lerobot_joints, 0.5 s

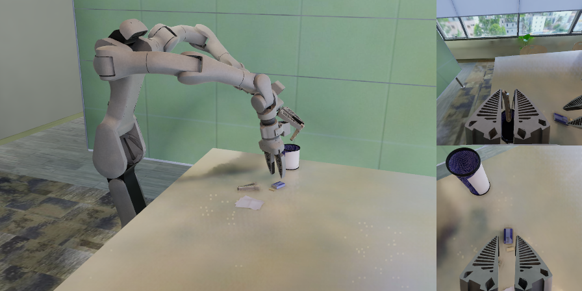R joints 24 7 -122 -46 97 -53 19, 585 100 64, 13 22 -97, 86 -50 0, 46. L joints -73 88 172 -123 -89 5 28, 622 329 209, 84 -9 -54, -13 -99 -4, 34. Camera 967 -1668 838, -32 88 -34, 94 34 0
{"right_j1.pos": 23.7, "right_j2.pos": 7.1, "right_j3.pos": -122.4, "right_j4.pos": -46.3, "right_j5.pos": 96.7, "right_j6.pos": -52.7, "right_j7.pos": 19.2, "right_grip.pos": 38, "left_j1.pos": -72.6, "left_j2.pos": 87.8, "left_j3.pos": 171.6, "left_j4.pos": -122.6, "left_j5.pos": -88.9, "left_j6.pos": 4.9, "left_j7.pos": 27.7, "left_grip.pos": 29}

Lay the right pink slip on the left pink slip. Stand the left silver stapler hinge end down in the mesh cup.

{"right_j1.pos": 21.9, "right_j2.pos": 8.8, "right_j3.pos": -123.6, "right_j4.pos": -43.1, "right_j5.pos": 95.5, "right_j6.pos": -51.8, "right_j7.pos": 20.7, "right_grip.pos": 38, "left_j1.pos": -66.1, "left_j2.pos": 88.1, "left_j3.pos": 173.0, "left_j4.pos": -121.8, "left_j5.pos": -83.3, "left_j6.pos": -4.9, "left_j7.pos": 27.5, "left_grip.pos": 25}
